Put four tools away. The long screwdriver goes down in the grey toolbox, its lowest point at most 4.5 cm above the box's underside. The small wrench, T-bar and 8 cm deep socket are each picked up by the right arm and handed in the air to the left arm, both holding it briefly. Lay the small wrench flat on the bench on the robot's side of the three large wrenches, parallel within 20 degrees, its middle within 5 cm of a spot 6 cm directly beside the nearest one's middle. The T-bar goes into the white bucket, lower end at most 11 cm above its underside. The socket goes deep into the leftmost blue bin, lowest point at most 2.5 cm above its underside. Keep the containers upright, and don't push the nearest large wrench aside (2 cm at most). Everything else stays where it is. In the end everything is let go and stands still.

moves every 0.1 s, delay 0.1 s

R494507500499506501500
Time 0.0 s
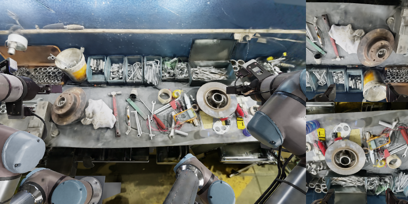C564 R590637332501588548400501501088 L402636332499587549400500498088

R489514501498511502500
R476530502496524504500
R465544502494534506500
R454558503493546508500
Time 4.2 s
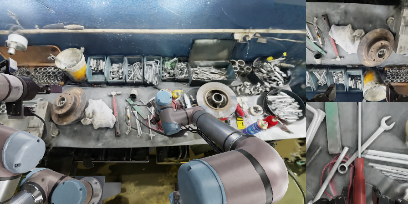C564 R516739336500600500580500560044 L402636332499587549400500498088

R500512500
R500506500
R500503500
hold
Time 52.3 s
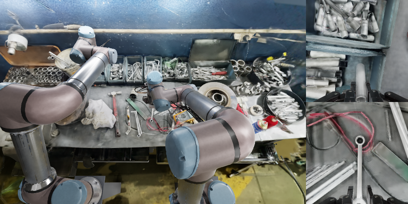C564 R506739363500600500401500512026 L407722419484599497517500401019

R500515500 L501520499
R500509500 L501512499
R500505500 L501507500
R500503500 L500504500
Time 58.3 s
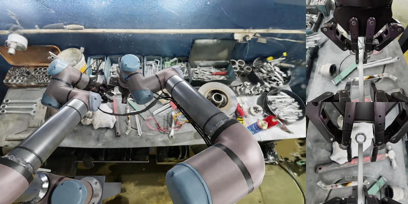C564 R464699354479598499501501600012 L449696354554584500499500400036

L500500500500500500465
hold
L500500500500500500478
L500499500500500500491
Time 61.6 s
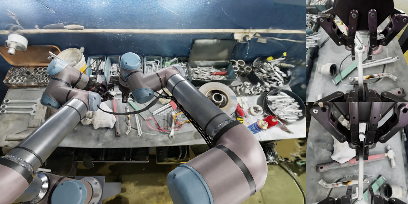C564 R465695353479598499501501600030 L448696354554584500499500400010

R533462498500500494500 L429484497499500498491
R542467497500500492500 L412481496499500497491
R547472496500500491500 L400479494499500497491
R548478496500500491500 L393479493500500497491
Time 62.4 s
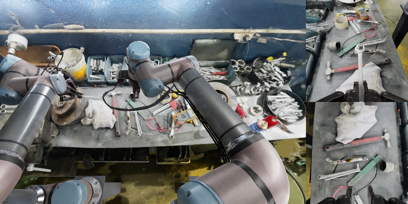C564 R485682352492600500501500600030 L402687352557582500499500400010

R534492496500500493500 L385493490500500497491
R529493497500500494500 L385497489500500497491
R525494497500500495500 L384499489499500497491
R520495497500500496500 L384501488499500497491
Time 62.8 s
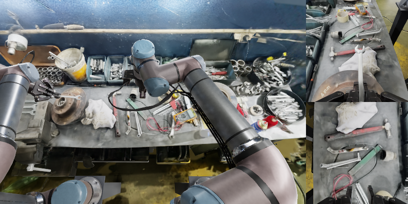C564 R492680351497600500501500600030 L378685350559581500500500400010

R516496498500500497500 L384502488499500497491
R512498498 L385503488500500497491
R508499499 L385504488500500497491
R505499499 L385504488500500497491
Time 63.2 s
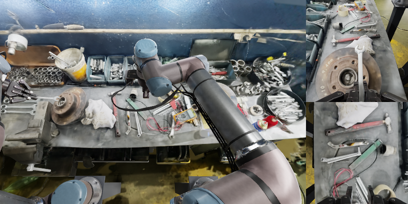C564 R496679351499600500501500600030 L350685348561580500500500400010

R503500499 L385504488500500497491
L385504488500500496491
L385504488500500496491
L386510488499500496491
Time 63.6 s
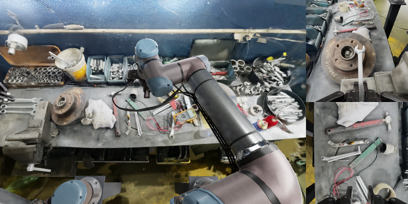C564 R497679351500600500501500600030 L319686345563578500500500400010

L387515487499500497491
L396533486
L404549486500500498491
L425565486
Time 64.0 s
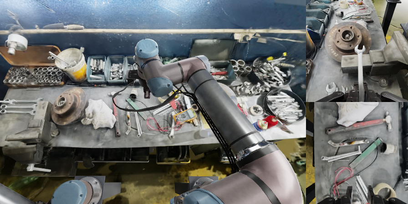C564 R498679351500600500501500600030 L295689343564577500500500400010

L443577487
L463579489
L478577491
L488569494
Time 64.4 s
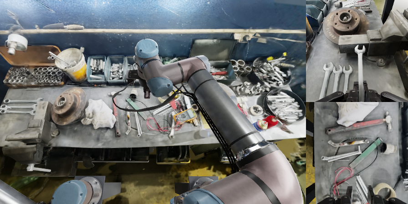C564 R498679351500600500501500600030 L280705340565576500500500400010

L495561495
L498549496
L500538496
L500526497
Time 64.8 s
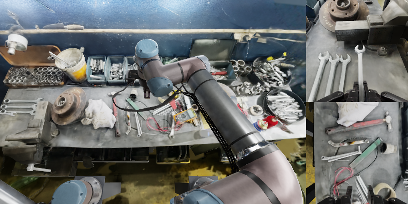C564 R498679351500600500501500600030 L277719339565576500500500400010

L501517498
L501511498
L501507499
L501505499
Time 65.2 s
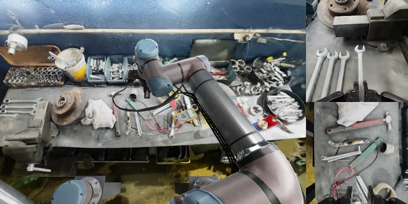C564 R497679351500600500501500600030 L277724339565576500500500400010

L501504499
L501503499
L500502499
hold
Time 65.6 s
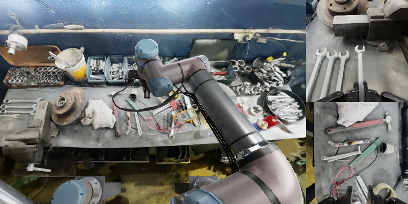C564 R497679351500600500501500600030 L277724339565576500500500400010

hold
hold
hold
hold
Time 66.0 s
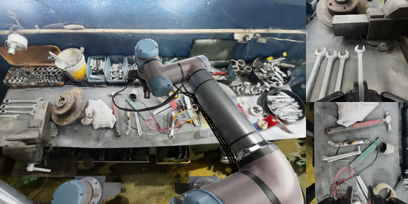C564 R497679351500600500501500600030 L277725339565576500500500400010

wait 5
L501509500
L501517499
L501529499500501499491
L501538498
L501541498
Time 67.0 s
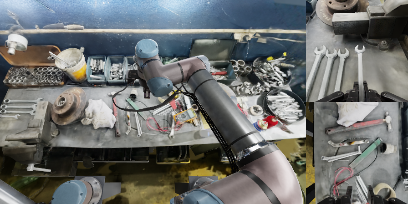C564 R497679351500600500501500600030 L277728339565576500500500400010

L500542498499502499491
L500535498
L501529498
L501520499
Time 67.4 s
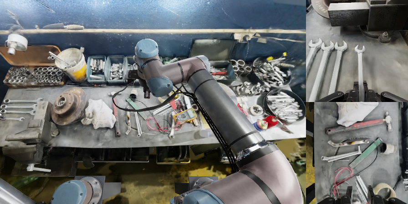C564 R497679351500600500501500600030 L277738338566575499498500400010

L501513499
L501508500
L501505500
L501504500
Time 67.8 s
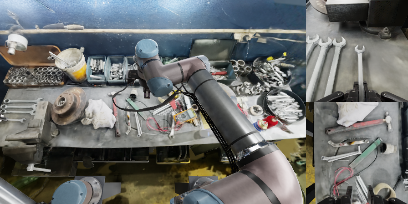C564 R497679351500600500501500600030 L277740338566575498498500400010

L501503500
hold
hold
hold
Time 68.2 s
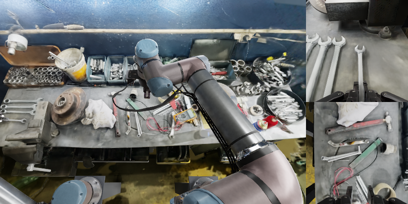C564 R497679351500600500501500600030 L277741338566575498498499400010

hold
hold
L500499500500500500526
L500499500500500500526
L500499500500500500526
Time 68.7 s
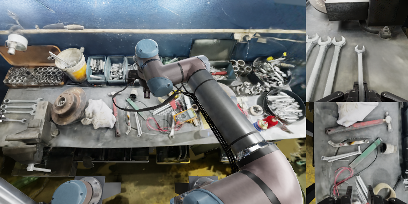C564 R497679351500600500501500600030 L277741338566575498498499400010

L500499500500500500526
L500499500500500500516
hold
hold
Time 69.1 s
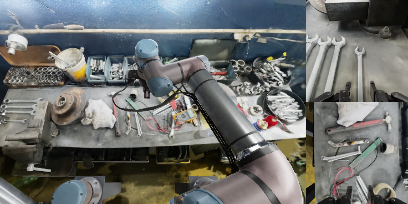C564 R497679351500600500501500600030 L277741338566575498498499400036

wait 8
L499496500
L499493500
L496476501
L494460501
L494440502
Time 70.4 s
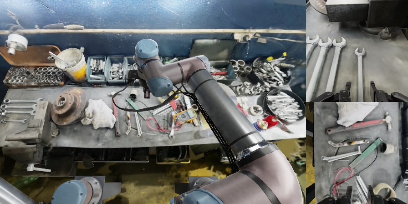C564 R497679351500600500501500600030 L277739338566575498498499400036

L494426503
L496422503
L498422503
L499431503
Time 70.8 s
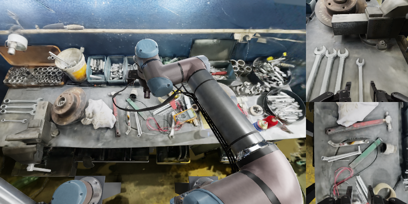C564 R497679351500600500501500600030 L276723339566575498498499400036

L500441503
L501456502
L501468502
L501480501
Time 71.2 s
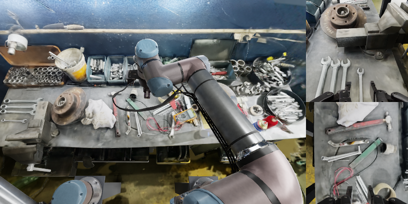C564 R497679351500600500501500600030 L275707340566575498498500400036

L501489501
L501496501
hold
hold
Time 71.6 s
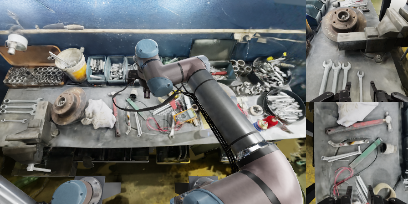C564 R497679351500600500501500600030 L275703340566575498498500400036

L500502500
L500502500
L500502500
hold
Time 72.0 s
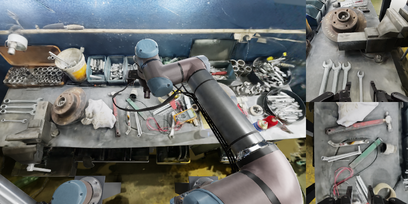C564 R497679351500600500501500600030 L275703340566575498498499400036

hold
hold
hold
hold
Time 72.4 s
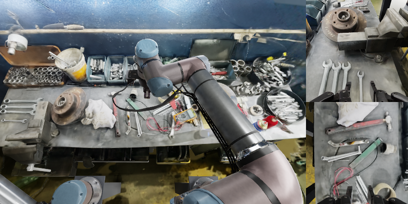C564 R497679351500600500501500600030 L275704340566575498498499400036

hold
hold
hold
hold
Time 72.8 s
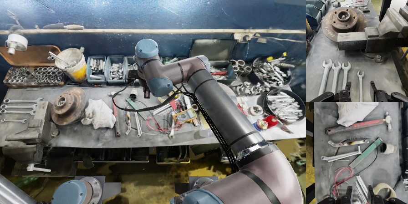C564 R497679351500600500501500600030 L275704340566575498498499400036

hold
hold
hold
hold
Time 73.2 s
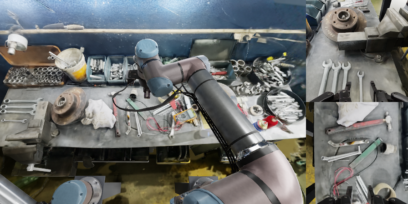C564 R497679351500600500501500600030 L275704340566575498498499400036

hold
hold
hold
hold
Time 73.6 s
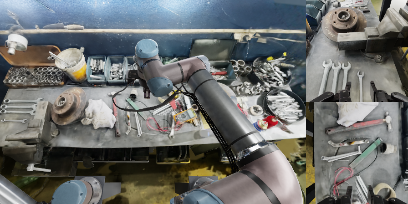C564 R497679351500600500501500600030 L275704340566575498498499400036

done
